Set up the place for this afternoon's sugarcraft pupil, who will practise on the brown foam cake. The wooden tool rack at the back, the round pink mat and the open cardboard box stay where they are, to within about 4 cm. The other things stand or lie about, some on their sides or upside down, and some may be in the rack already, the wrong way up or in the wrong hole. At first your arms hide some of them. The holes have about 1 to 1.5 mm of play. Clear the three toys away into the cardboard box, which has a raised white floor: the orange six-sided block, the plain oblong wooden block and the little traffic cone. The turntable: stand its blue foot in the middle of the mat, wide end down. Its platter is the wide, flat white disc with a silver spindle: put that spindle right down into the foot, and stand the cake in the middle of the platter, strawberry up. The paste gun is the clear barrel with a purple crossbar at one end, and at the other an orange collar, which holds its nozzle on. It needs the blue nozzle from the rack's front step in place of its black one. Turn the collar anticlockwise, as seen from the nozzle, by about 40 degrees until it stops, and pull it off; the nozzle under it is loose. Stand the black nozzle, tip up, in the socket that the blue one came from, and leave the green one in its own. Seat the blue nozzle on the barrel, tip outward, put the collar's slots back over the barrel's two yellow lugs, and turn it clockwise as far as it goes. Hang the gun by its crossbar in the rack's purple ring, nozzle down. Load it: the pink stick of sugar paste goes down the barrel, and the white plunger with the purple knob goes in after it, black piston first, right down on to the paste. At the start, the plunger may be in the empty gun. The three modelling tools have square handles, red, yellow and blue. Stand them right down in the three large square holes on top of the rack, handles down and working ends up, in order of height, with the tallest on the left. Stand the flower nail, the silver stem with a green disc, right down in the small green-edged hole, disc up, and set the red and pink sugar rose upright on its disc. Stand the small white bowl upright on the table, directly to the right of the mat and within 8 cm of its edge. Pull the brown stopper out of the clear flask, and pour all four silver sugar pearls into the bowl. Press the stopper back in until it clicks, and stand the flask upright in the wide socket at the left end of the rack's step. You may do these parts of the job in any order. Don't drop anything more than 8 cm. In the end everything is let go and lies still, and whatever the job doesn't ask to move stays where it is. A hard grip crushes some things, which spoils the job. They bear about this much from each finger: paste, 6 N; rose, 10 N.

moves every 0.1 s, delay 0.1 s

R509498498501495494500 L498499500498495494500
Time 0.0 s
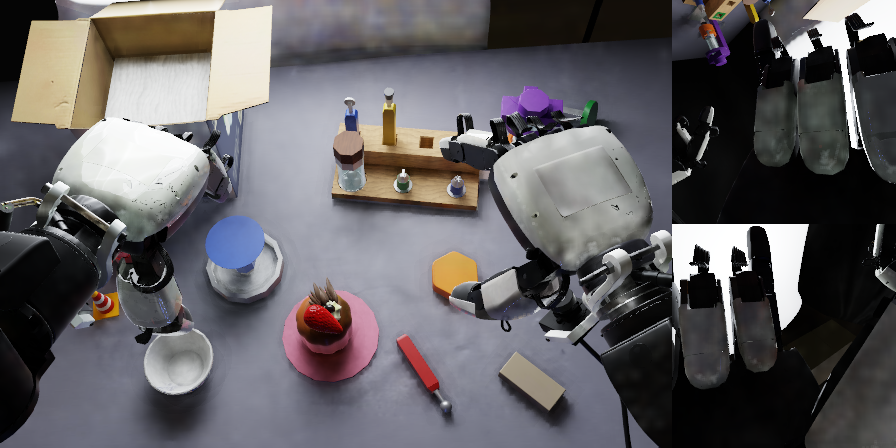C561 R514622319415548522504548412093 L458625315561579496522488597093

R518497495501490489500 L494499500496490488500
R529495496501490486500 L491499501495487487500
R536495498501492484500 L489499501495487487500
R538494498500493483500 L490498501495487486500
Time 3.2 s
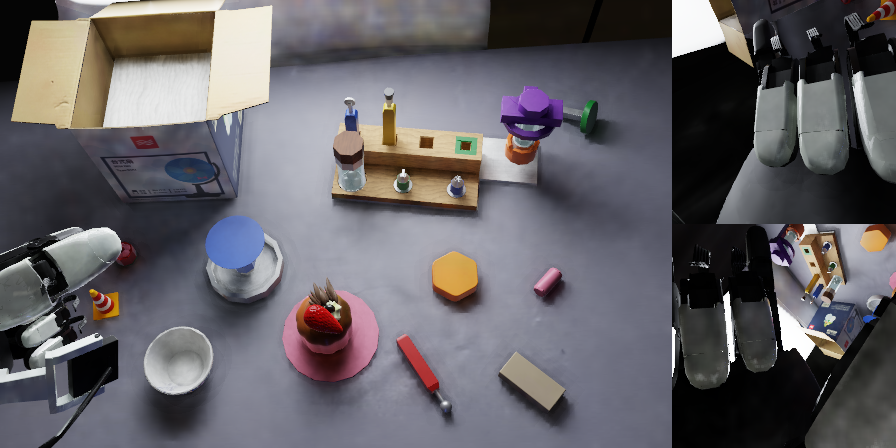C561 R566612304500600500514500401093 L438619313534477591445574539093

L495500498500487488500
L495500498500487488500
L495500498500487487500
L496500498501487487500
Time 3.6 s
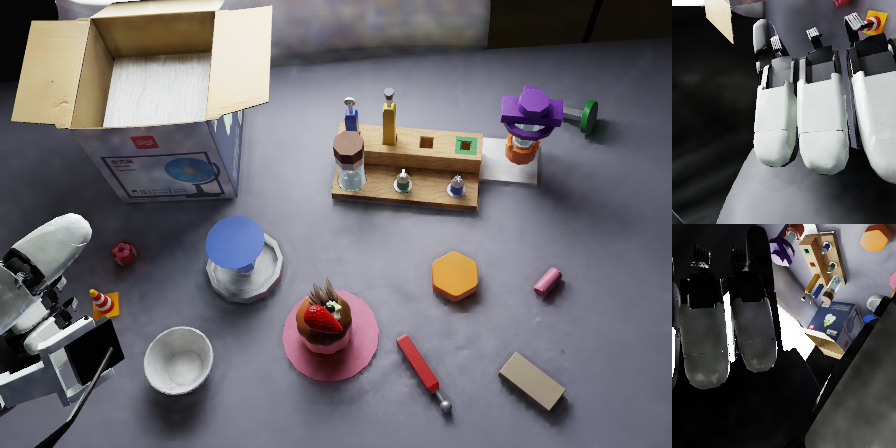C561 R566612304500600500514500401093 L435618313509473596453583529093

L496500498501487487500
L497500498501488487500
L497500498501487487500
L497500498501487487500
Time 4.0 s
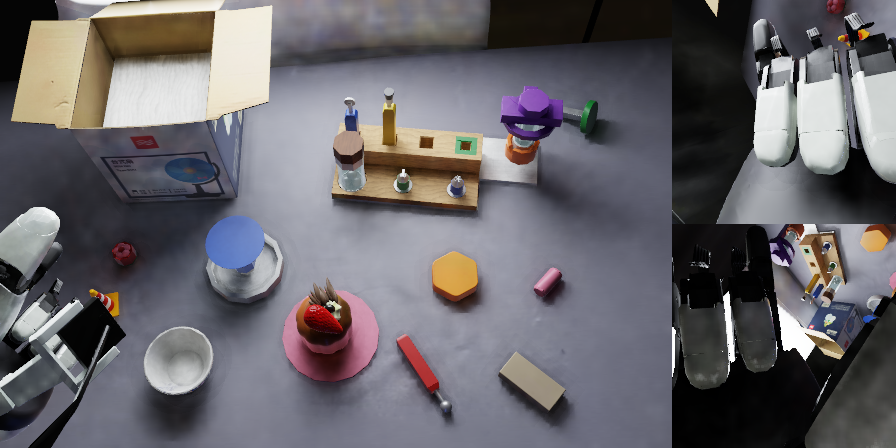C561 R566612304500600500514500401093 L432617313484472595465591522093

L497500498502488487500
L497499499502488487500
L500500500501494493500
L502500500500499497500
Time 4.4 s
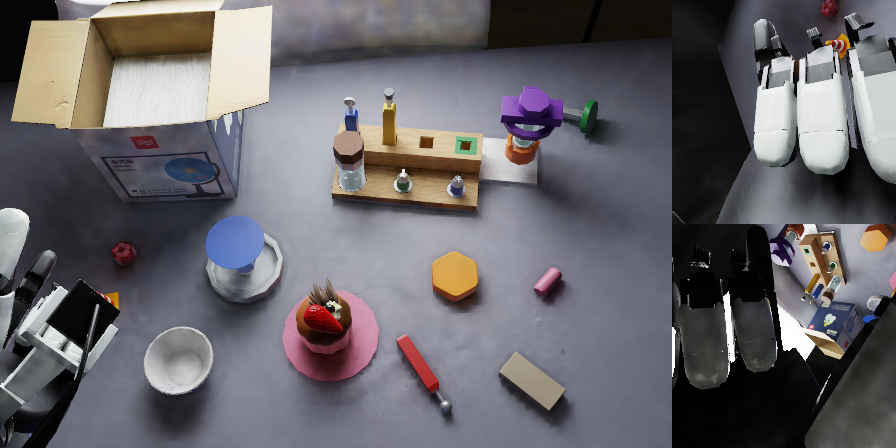C561 R566612304500600500514500401093 L430617312463475589478596518093

hold
hold
hold
hold
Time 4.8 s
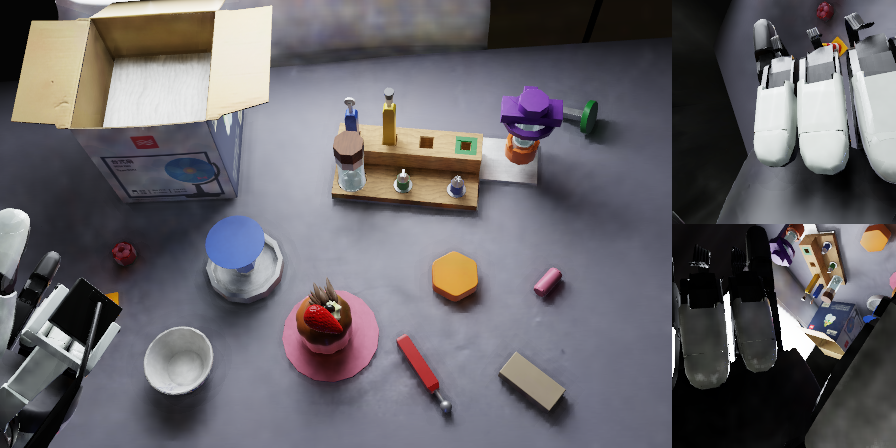C561 R566612304500600500514500401093 L430617312462476589480596518093

L498499500501494494500
L495498500503489488500
L496498500503487486500
L498500499502488487500
L498499499503488486500
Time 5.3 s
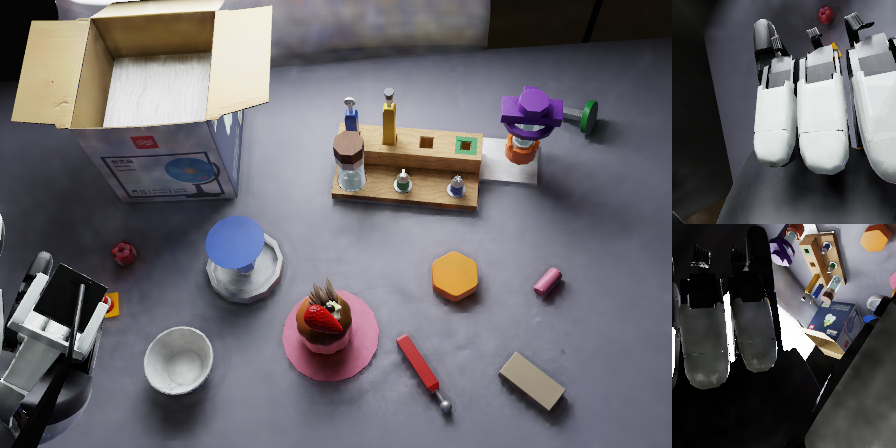C561 R566612304500600500514500401093 L427616312445480581492598519093

L497499499503488486500
L497499500503488486500
L497499500503488485500
L497499500504488485500
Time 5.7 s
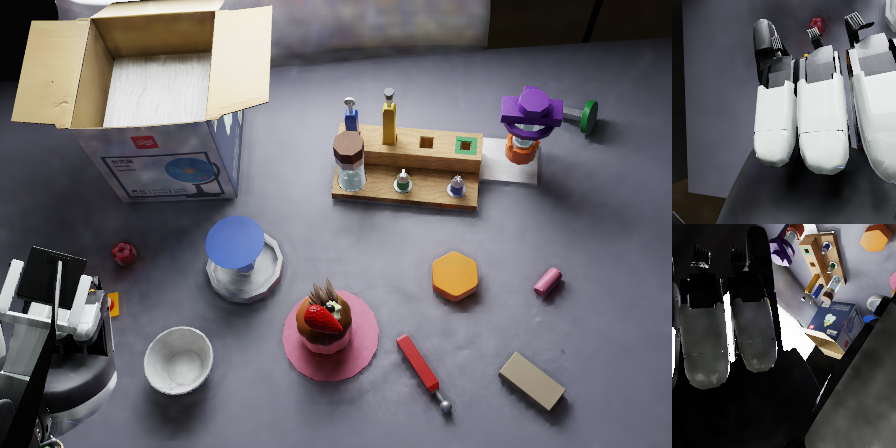C561 R566612304500600500514500401093 L425616312428491569509597522093

L497498500504488486500
L498498500504488486500
L497498500504488485500
L497499500504488486500
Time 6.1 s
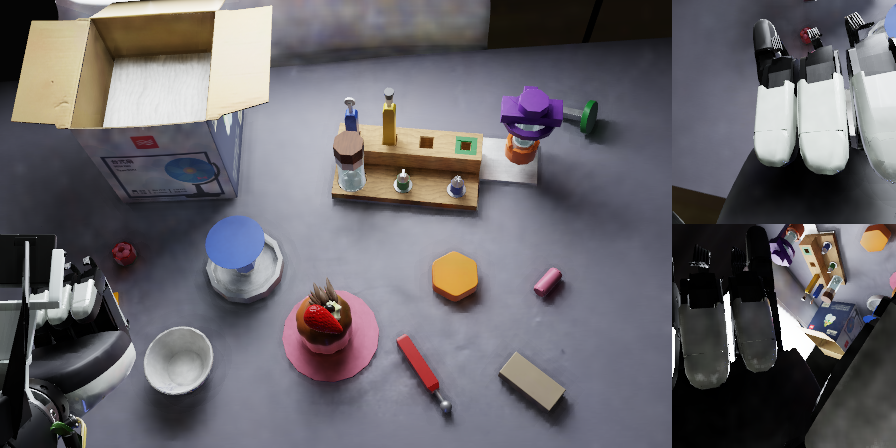C561 R566612304500600500514500401093 L423615311416504554524592530093

L496499501504488486500
L497498501504489486500
L495498501504488485500
L495498501504488485500
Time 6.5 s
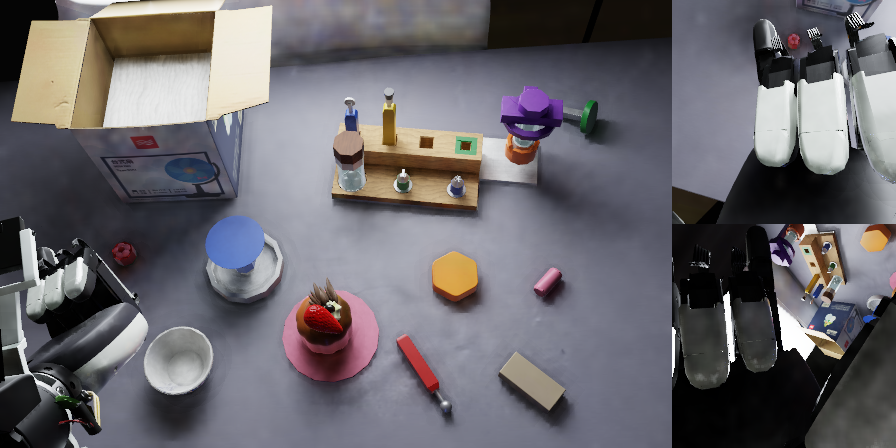C561 R566612304500600500514500401093 L422615311411521540537584540093

L495497501504488485500
L495497501504487485500
L495498501505487485500
L495498501505488486500
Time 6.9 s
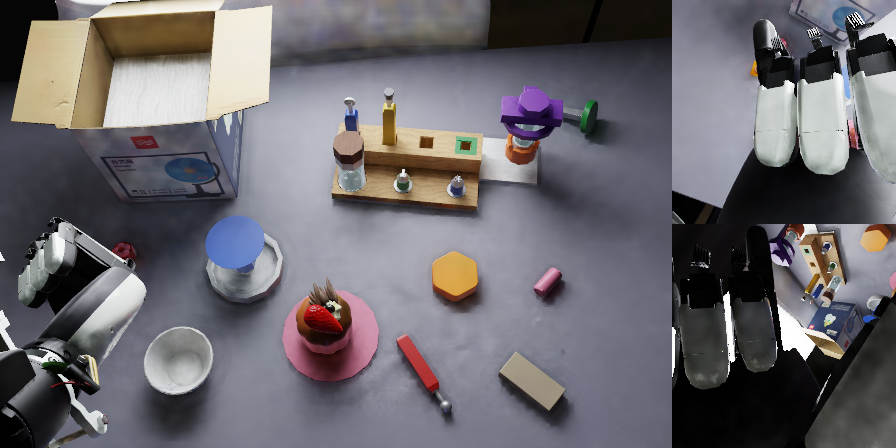C561 R566612304500600500514500401093 L420615310411539524546573551093

L496497501504489486500
L495497501504488485500
L494498501505488485500
L494498501505488485500
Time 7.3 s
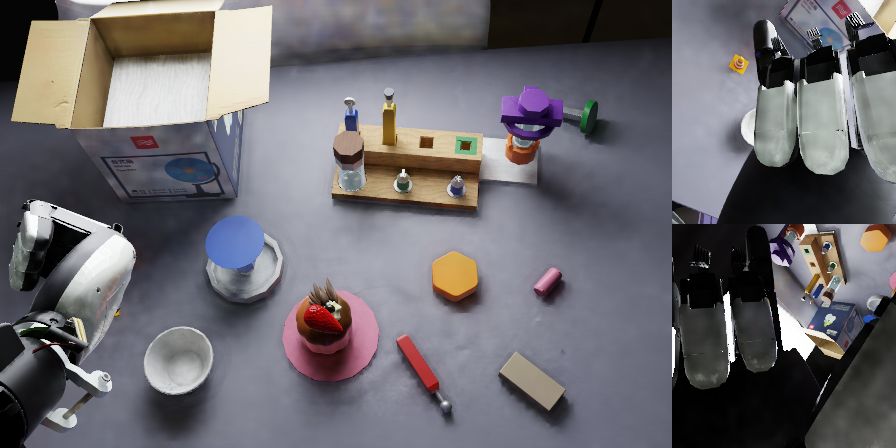C561 R566612304500600500514500401093 L419614310419557513551559562093

L495497501505488485500
L494497501504488485500
L494498501504488485500
L493498500504487485500
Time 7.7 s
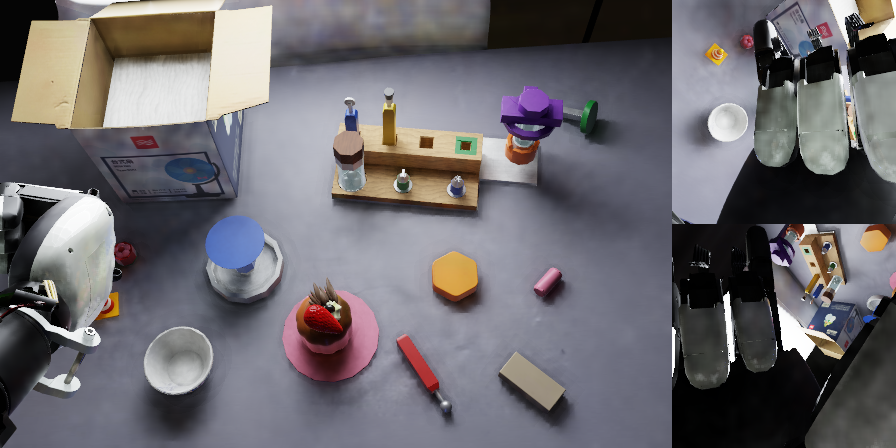C561 R566612304500600500514500401093 L417614310432573504551544573093

L493497500505488485500
L493498500505488484500
L493498500504488484500
L494498501504488484500
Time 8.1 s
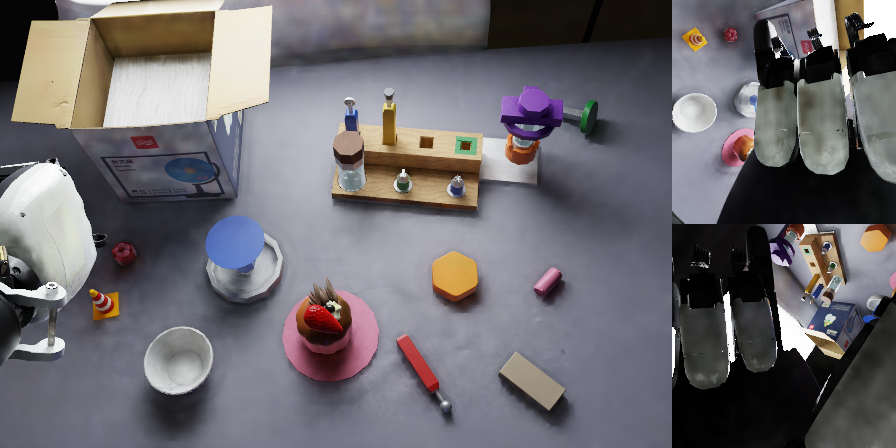C561 R566612304500600500514500401093 L415613310449586498546529584093

L495498501505489484500
L494499500504489484500
L494499500504488484500
L494498500505488483500
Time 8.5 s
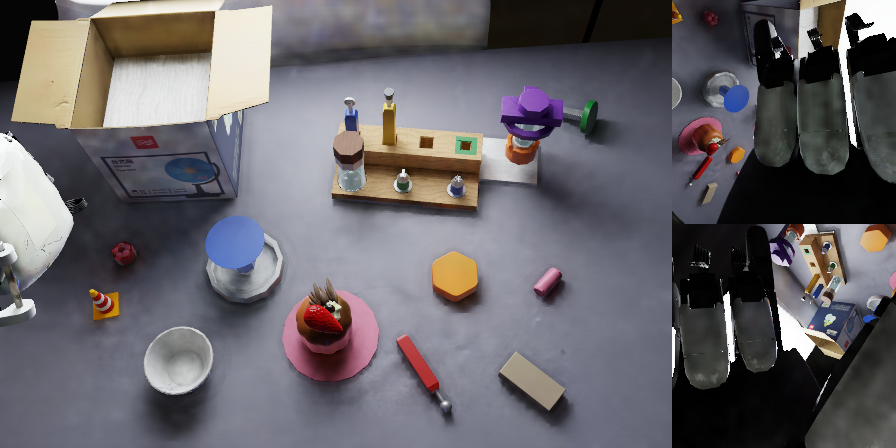C561 R566612304500600500514500401093 L414613310471596496538515591093

L493498500505489484500
L492499500504488484500
L493499500504488484500
L495499500502493490500
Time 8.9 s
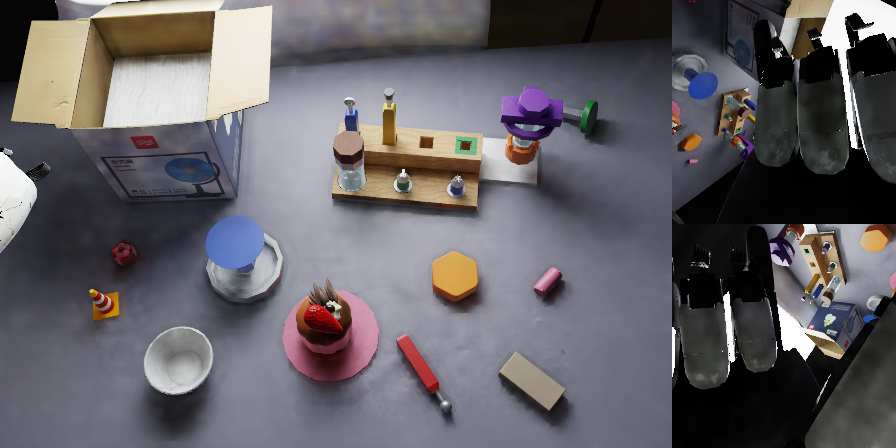C561 R566612304500600500514500401093 L413612310494600499526502597093

L496500500501497497500
hold
hold
hold
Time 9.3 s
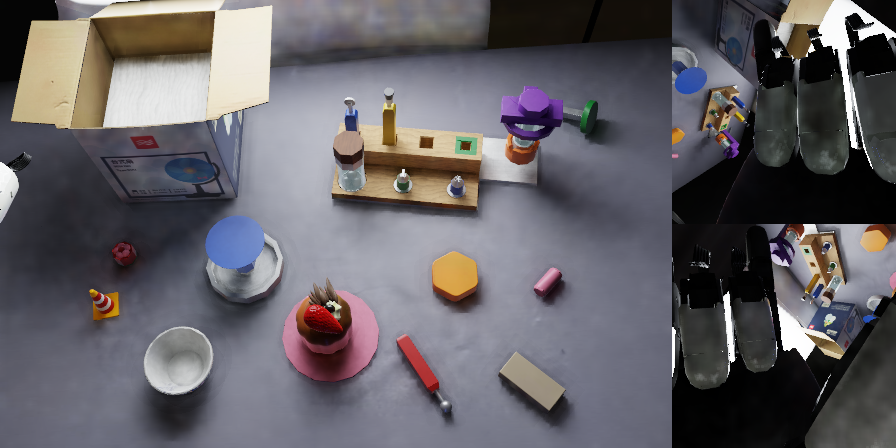C561 R566612304500600500514500401093 L412612310500600500521500598093

hold
L502501500498504507500
L505501501497507514500
L508502501496509517500
L511502502496511518500
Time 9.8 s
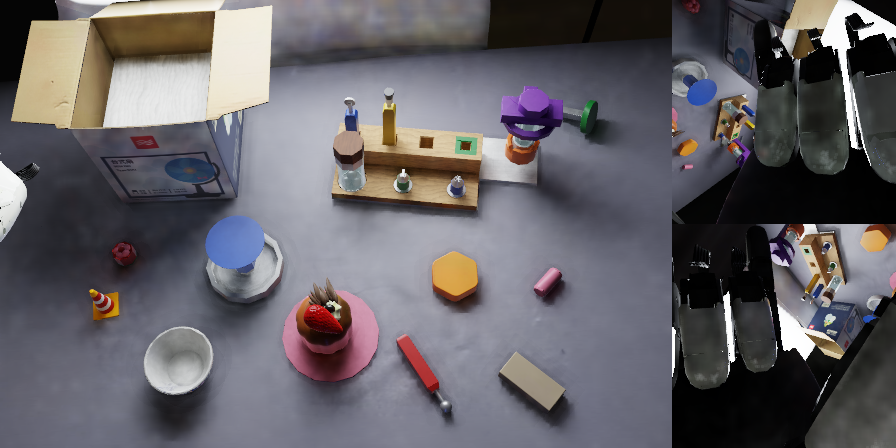C561 R566612304500600500514500401093 L411613310489599497525506597093

L510502502496511518500
L510502502496510518500
L510502502496511518500
L511503502497512518500
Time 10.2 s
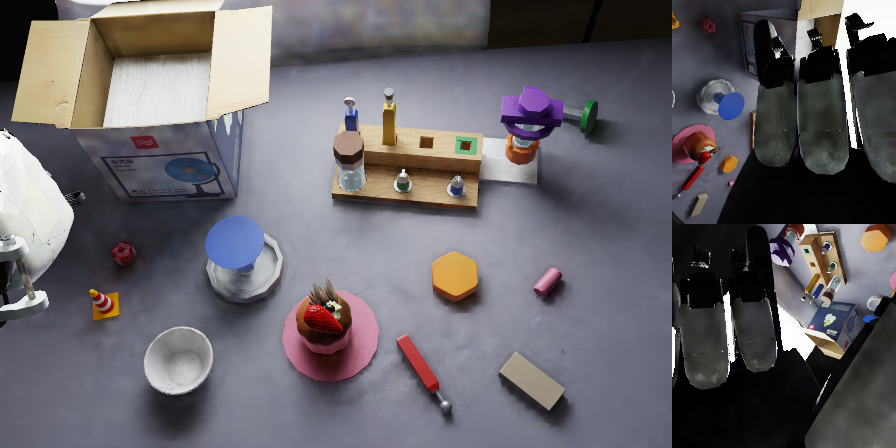C561 R566612304500600500514500401093 L414613310464593496535517592093

L511503501497511517500
L512503502497511517500
L513503502497512516500
L512503502497512516500
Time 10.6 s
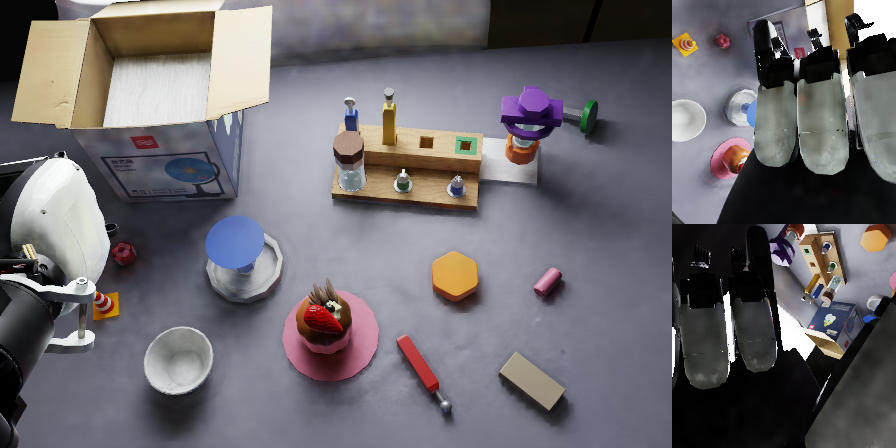C561 R566612304500600500514500401093 L418614311443582501542529586093

L512503501498512516500
L513504502498513517500
L514504502498513516500
L515504502498513516500
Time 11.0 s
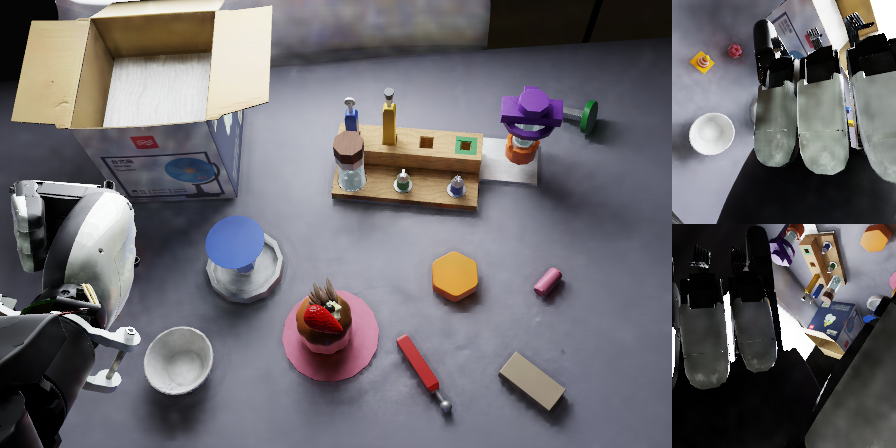C561 R566612304500600500514500401093 L421615312426566509547542578093

L515503502499513516500
L516504501499514515500
L516504501499514515495
L516504502500514515495
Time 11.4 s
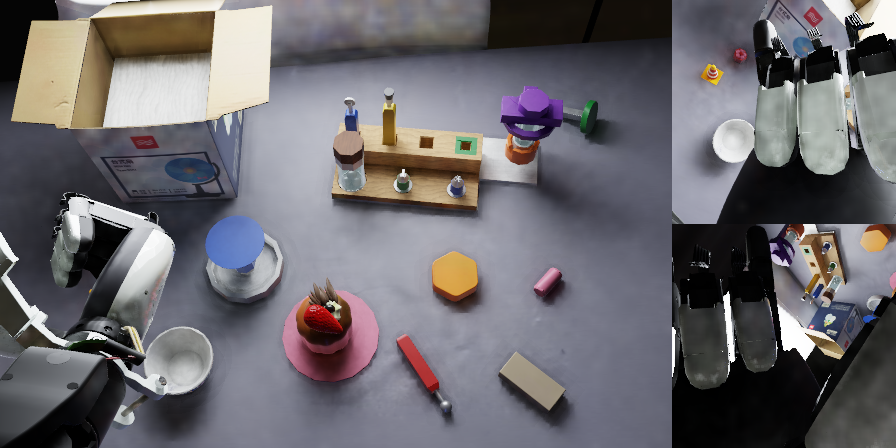C561 R566612304500600500514500401093 L426616313416549524550553569093

L517503502500514515500
L517503502500514515500
L517503502501514514500
L517503502501514514500
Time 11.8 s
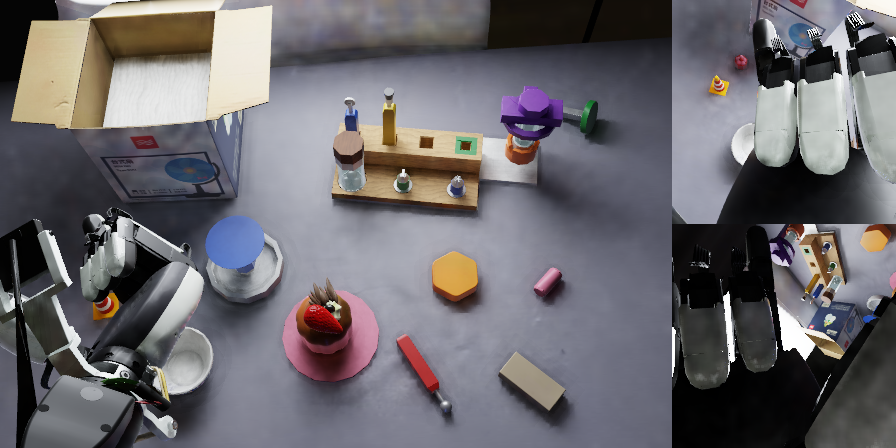C561 R566612304500600500514500401093 L432616314413529540549562561090

L517504502502514514495
L517504502503514514495
L518503503503514514495
L517502503503513514500
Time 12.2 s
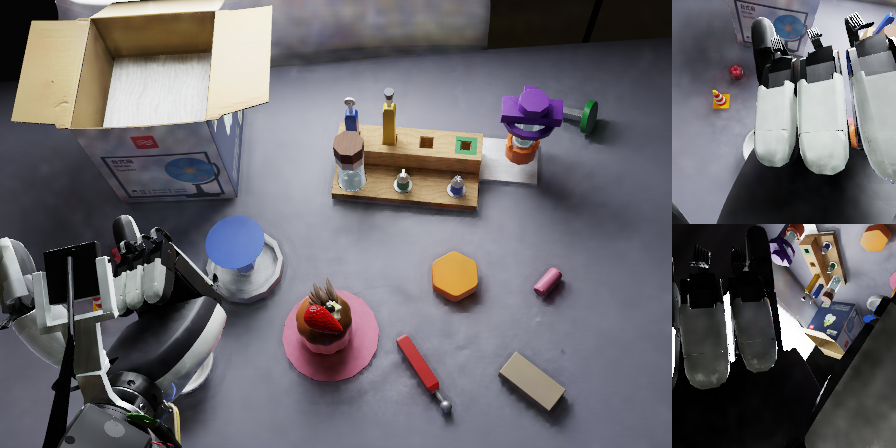C561 R566612304500600500514500401093 L439616315419511558548570554087

L517502503504513514500
L517502503505513514500
L517502504505513513500
L516502504506513513500
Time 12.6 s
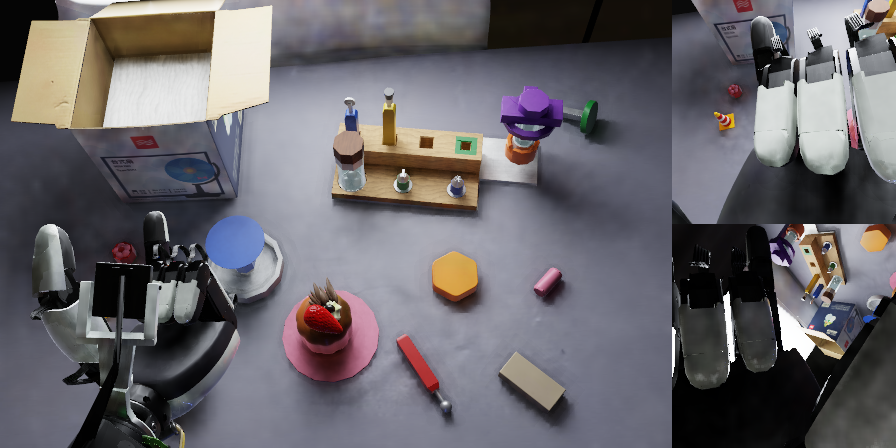C561 R566612304500600500514500401093 L446616316432492572544575550085

L516502504507513513495
L516502504507513513495
L517502504508513513494
L516502504509513512500
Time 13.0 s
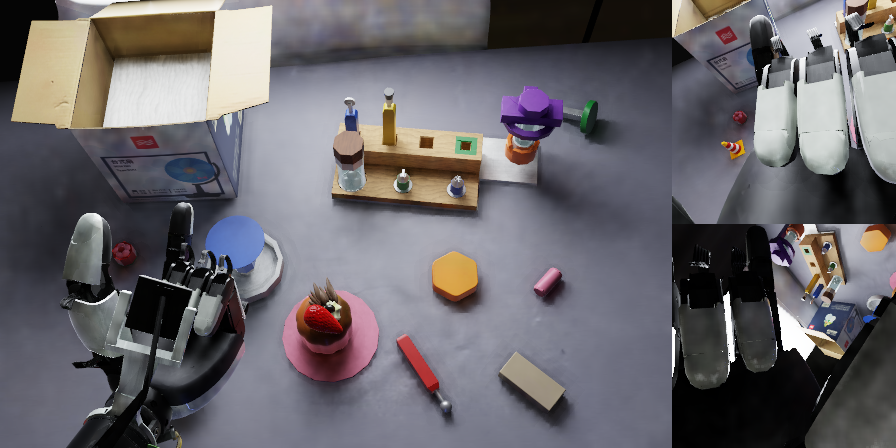C561 R566612304500600500514500401093 L453616317449472582539577551082

L516502504509513512500
L516502504510512512500
L515502504510512512500
L516502504511512512500
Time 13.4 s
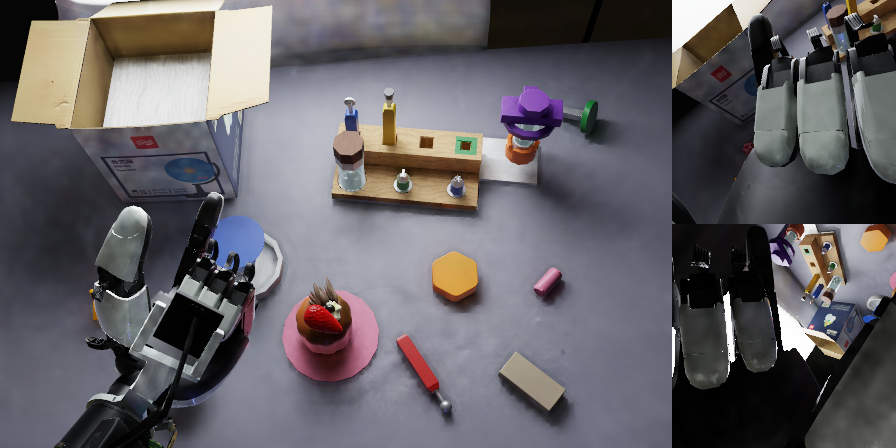C561 R566612304500600500514500401093 L460616318470454584536576554080

L515501505512511511495
L514501505512511511495
L508502503507506507500
L507502503507505506500
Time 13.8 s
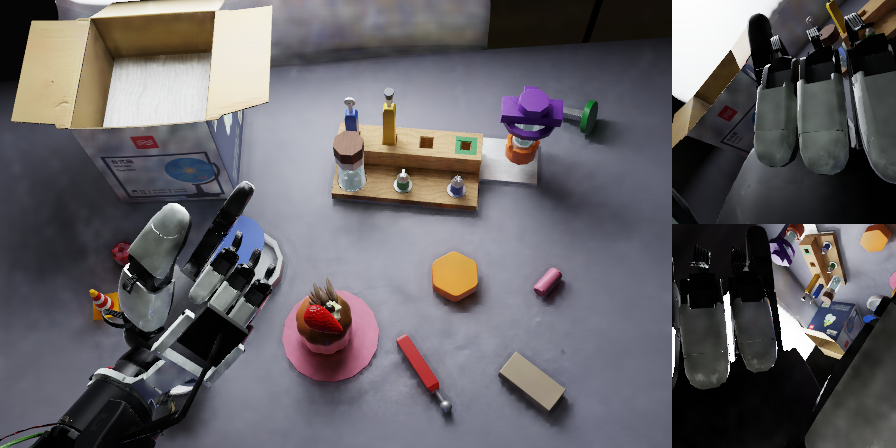C561 R566612304500600500514500401093 L465616319491438578534572561077

L509502502508506506500
L509502503508507506500
L505501503505504504500
L505501502505503504500
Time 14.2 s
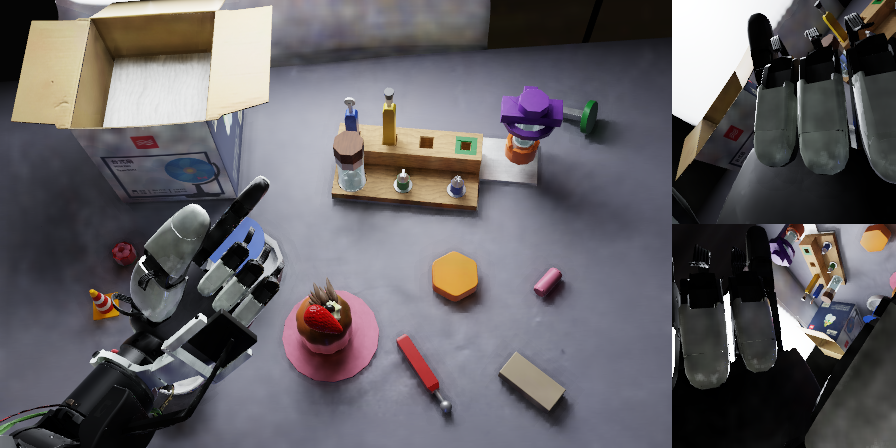C561 R566612304500600500514500401093 L468616320501431572534568565076

L507500501506504504500
L508501502507505505500
L507501503507505505500
L504501502504503503500
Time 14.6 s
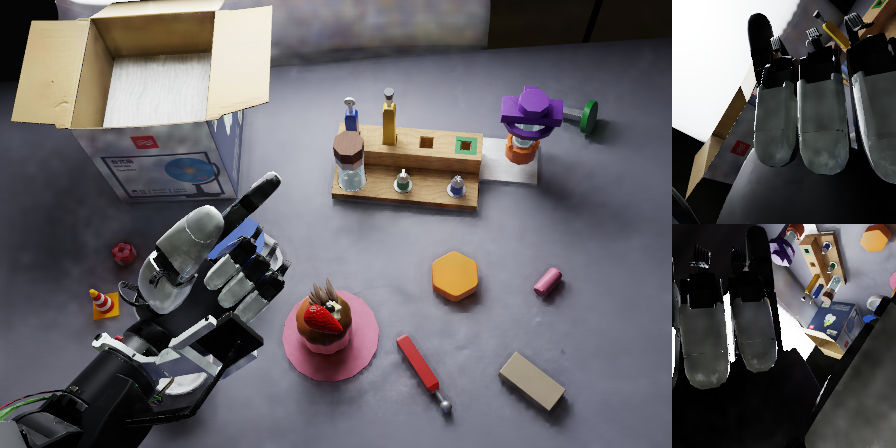C561 R566612304500600500514500401093 L471616320510425566534565569076

L502501501
hold
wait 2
L506500501506504504495
L512500502512507508495
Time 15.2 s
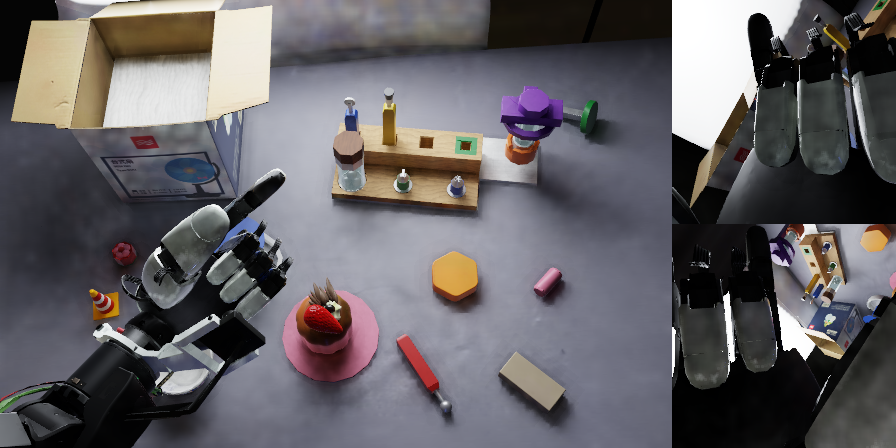C561 R566612304500600500514500401093 L472617320514423562534563570076

L513501504515508510494
L513502505515508510500
L512502505515508510500
L512502505515507510500
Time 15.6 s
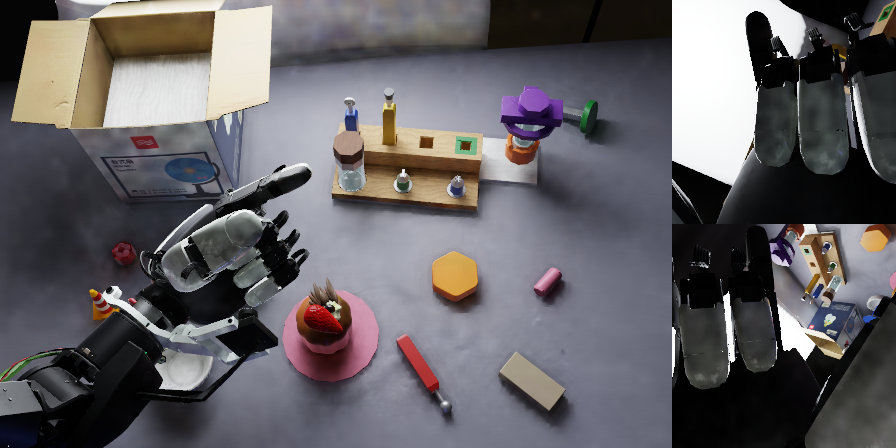C561 R566612304500600500514500401093 L478617321530415543535552578071

L512502505516507510500
L513502505516507510500
L512502506516507510495
L512502506516507509495
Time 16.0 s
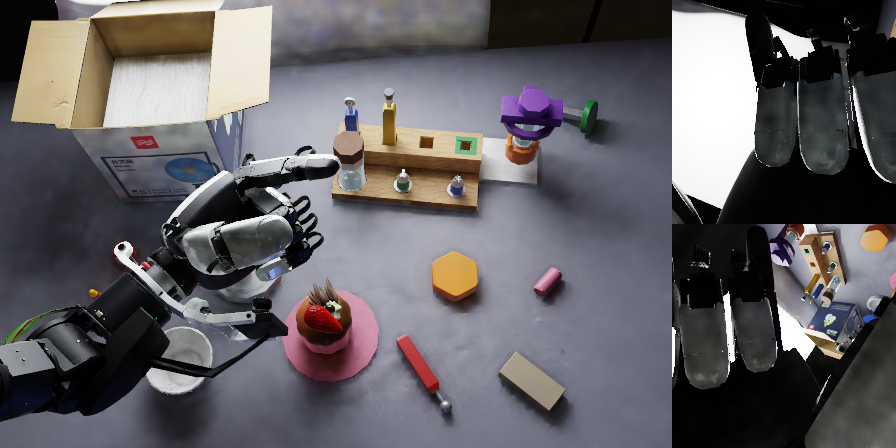C561 R566612304500600500514500401093 L483618322546413520538539584070

L512503505516506510500
L512504505516506510500
L512503505516506509500
L512503505516506510500
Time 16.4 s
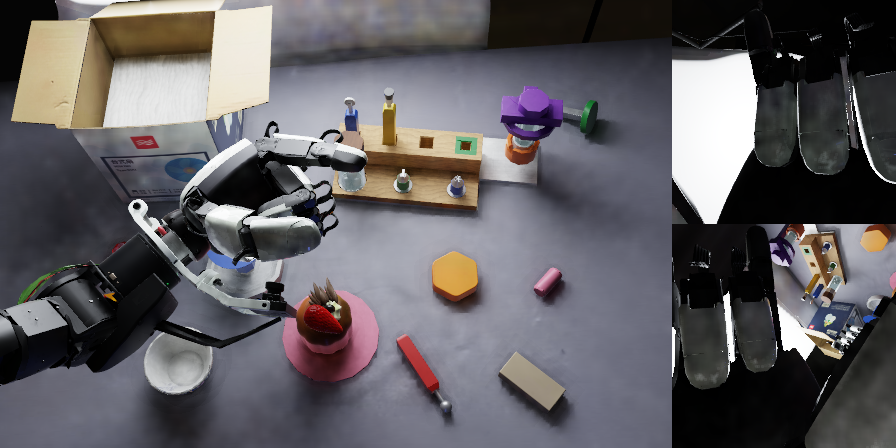C561 R566612304500600500514500401093 L488619323557418495542524588067

L512504505516506510495
L512504505517505510495
L512505505517505510500
L512504504516506509500
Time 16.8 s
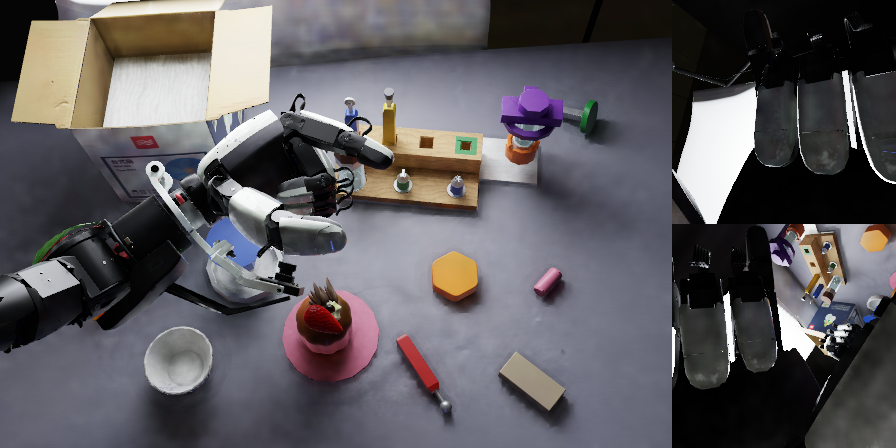C561 R566612304500600500514500401093 L493621324567431472547509588064

L512504504516506509500
L512505504516505510500
L512506504516505510495
L512506504516506509495
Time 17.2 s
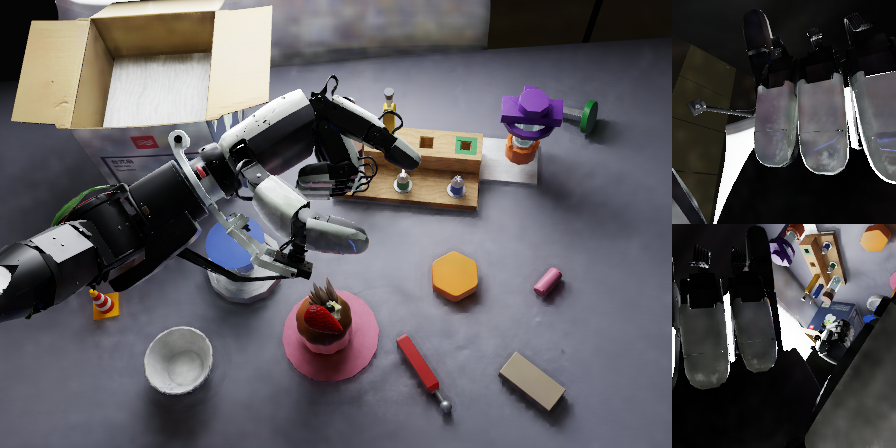C561 R566612304500600500514500401093 L498623325571449452554496584063

L512507504516506509500
L511507504516505510500
L511507504516506510500
L511508504516506510500
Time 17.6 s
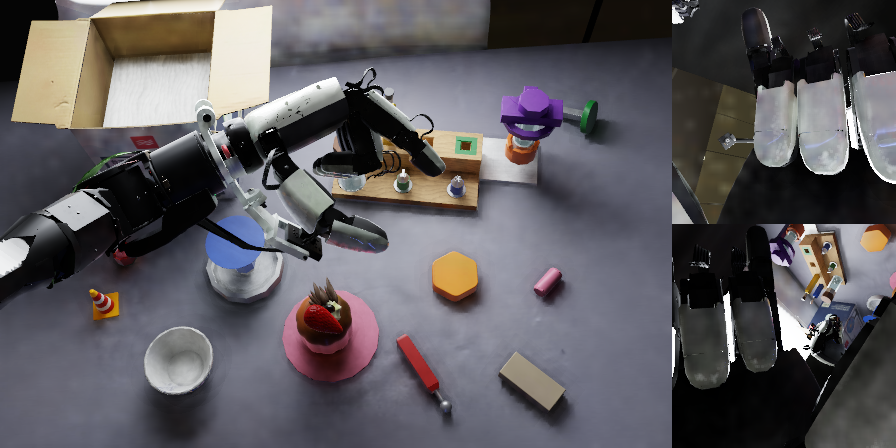C561 R566612304500600500514500401093 L503626326572471437562485577060

L511510504516506510500
L511509502515506509500
L510510502515507509500
L510511502515507510500
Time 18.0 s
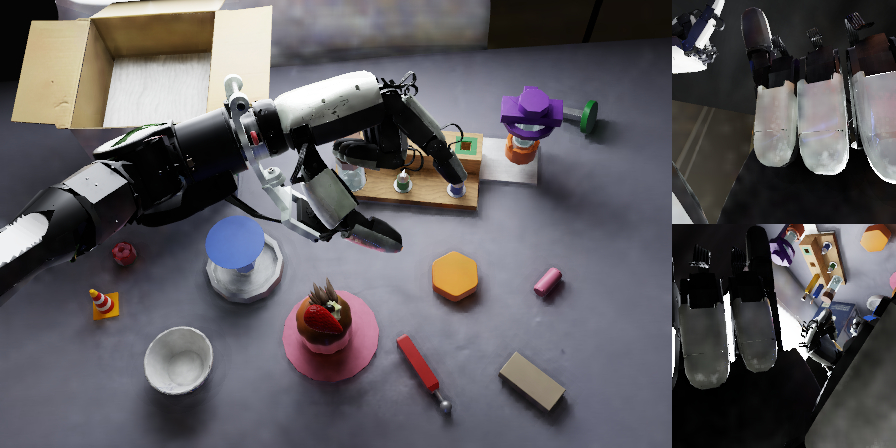C561 R566612304500600500514500401093 L507630327568497427570477567060

L510512503516507510500
L510511502516507510500
L509513502515508510500
L508514502514508510500
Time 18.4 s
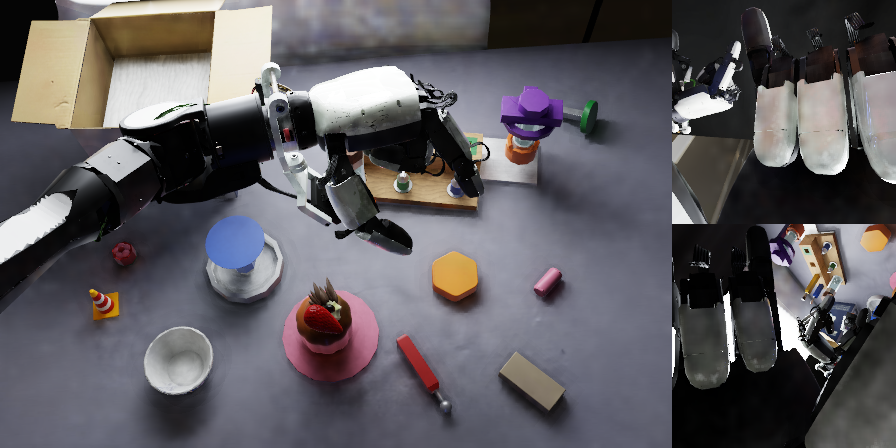C561 R566612304500600500514500401093 L510635327559523423580473554060

L508515501515508510500
L508515501515508510500
L508516500514509510500
L508517500514509510500
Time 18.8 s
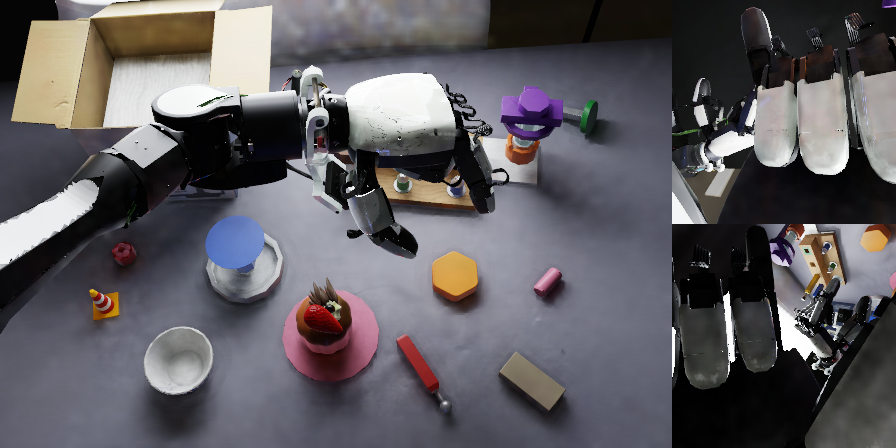C561 R566612304500600500514500401093 L513641328546547424589475538060

L507518500514510510500
L506518500513510510500
L505520500513510510500
L505521499513510510500
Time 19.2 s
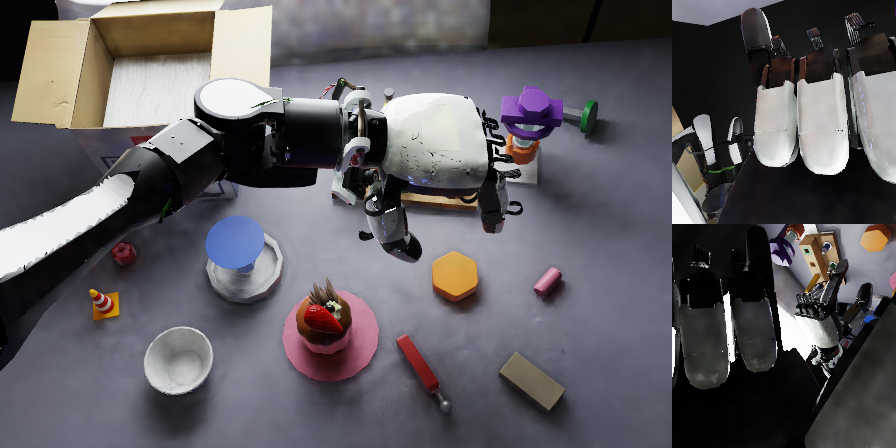C561 R566612304500600500514500401093 L515649329528567431596482522060

L504521498512510510500
L503518498510509508500
L502515499508507506500
L501509499504503504500
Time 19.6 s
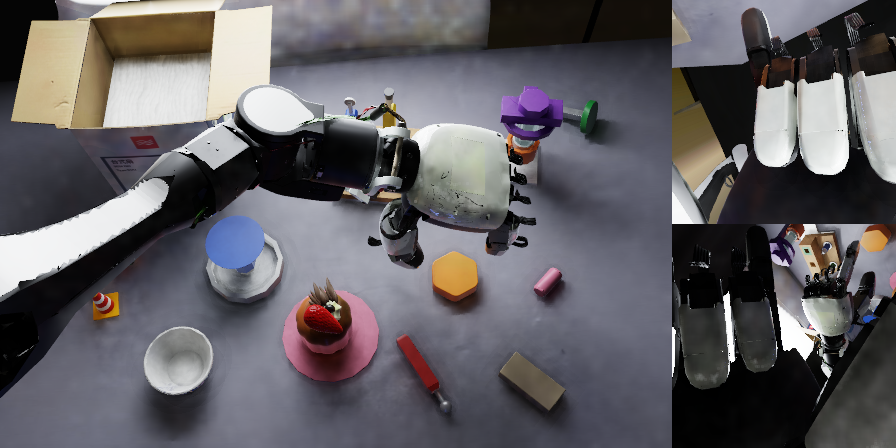C561 R566612304500600500514500401093 L516656328511580441599491506060

L500508499503503503500
L500508499503503503500
L501509498503504504500
L501509499504504504500
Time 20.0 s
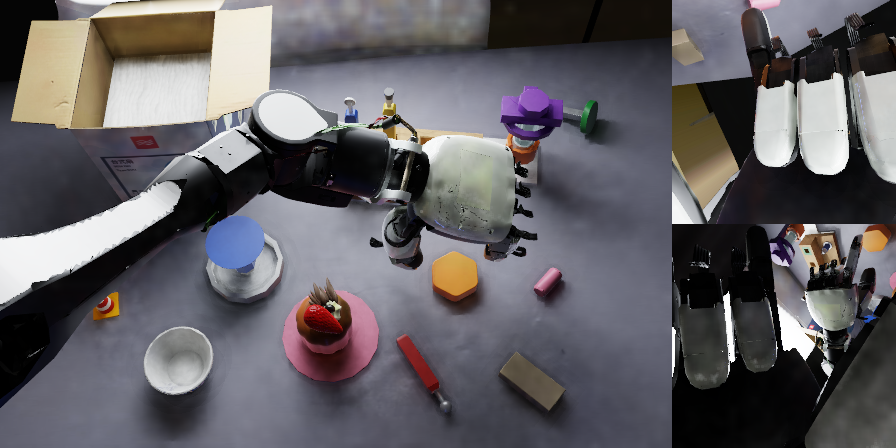C561 R566612304500600500514500401093 L516659329505584445600496502060

L501508499504503503500
L500509499503503503500
L500507499502502502500
L501503498
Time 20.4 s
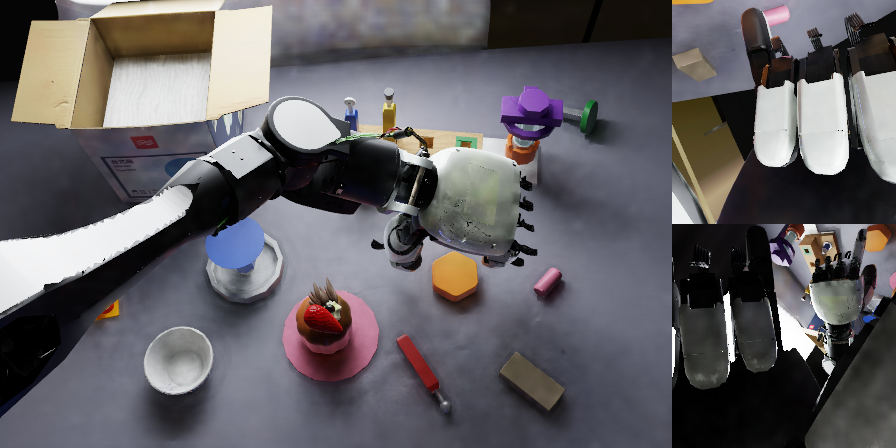C561 R566612304500600500514500401093 L516662329499587450600500498060

hold
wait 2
L501508498
L503515497
L502519497
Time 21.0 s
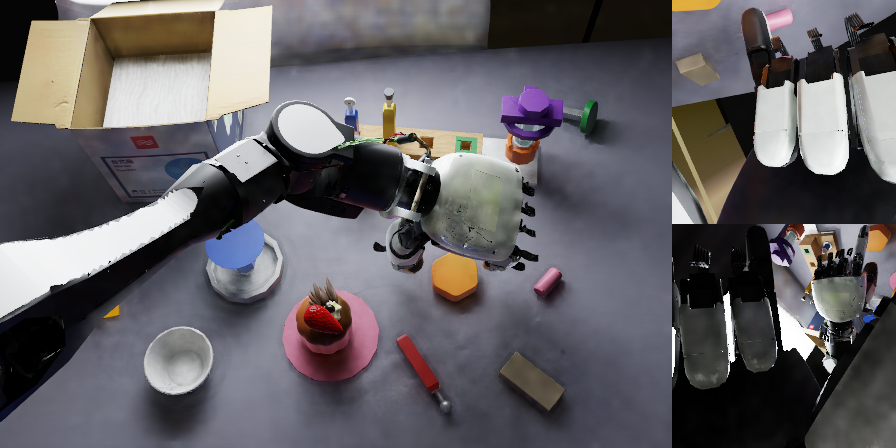C561 R566612304500600500514500401093 L516664329498587451600500496060

L502518498
L501511499499500500490
L500506500499500500490
L500503500500500500480
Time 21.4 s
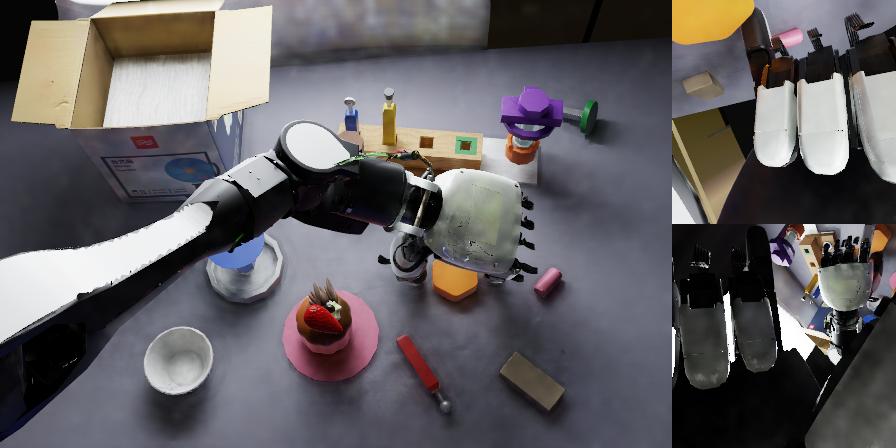C561 R566612304500600500514500401093 L517669328499587450600500497055

L498503500500500501484
L498503499500500501490
L498503499500500501493
L498503499500500501493
